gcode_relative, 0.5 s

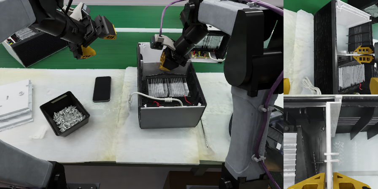R 408 -65 140, -2 58 -81, 100 6 2, 3. L 366 131 258, 52 -51 -69, 3 -79 61, 80. Camera -90 -3 546, 66 2 -75, 2 -100 -1

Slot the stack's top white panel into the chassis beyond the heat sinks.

T1 G91 G1 X-1.5 Y-0.3 Z-13.6 A0.0 B0.0 C0.0 S0.0
T2 G91 G1 X0.0 Y0.0 Z0.0 A0.0 B0.0 C0.0 S79.9
